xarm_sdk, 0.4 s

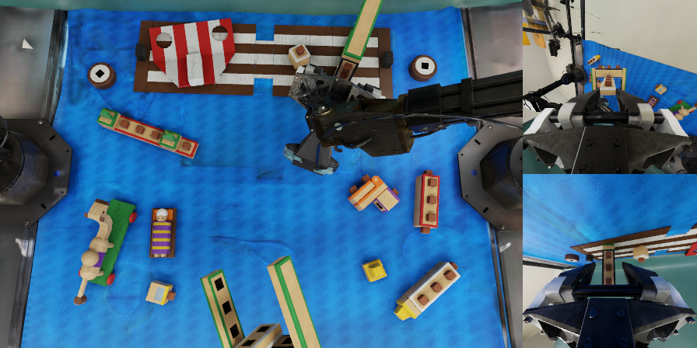R 160 -135 70, 65 -24 -72, 35 93 1, 59. L -276 76 309, 6 -60 -80, -18 78 -60, 31. Camera -138 9 678, 20 0 -98, 1 -100 0
right.set_servo_cartesian([160.0, -134.6, 69.6, 179.5, 44.2, 158.9])
right.set_gripper_position(802)
left.set_servo_cartesian([-276.2, 76.2, 309.2, -143.1, -3.4, -169.8])
left.set_gripper_position(417)

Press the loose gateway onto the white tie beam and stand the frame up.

right.set_servo_cartesian([176.9, -141.8, 54.3, 180.3, 44.9, 159.4])
right.set_gripper_position(808)
left.set_gripper_position(0)
